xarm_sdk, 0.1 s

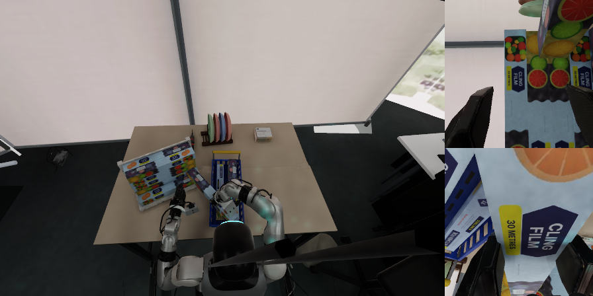R 284 51 163, 27 22 -94, -64 77 0, 37. L 326 204 196, 99 -15 -2, -2 0 -100, 61. Camera -87 48 1020, 62 -3 -79, -3 -100 2
right.set_servo_cartesian([284.0, 50.6, 162.9, -179.7, 20.2, -140.2])
right.set_gripper_position(388)
left.set_servo_cartesian([326.0, 204.1, 196.4, -91.4, 0.0, -98.9])
left.set_gripper_position(636)

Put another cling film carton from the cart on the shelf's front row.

right.set_servo_cartesian([288.2, 55.4, 166.3, -179.6, 20.8, -134.9])
right.set_gripper_position(273)
left.set_servo_cartesian([310.8, 185.7, 190.1, -90.6, -0.4, -105.8])
left.set_gripper_position(647)
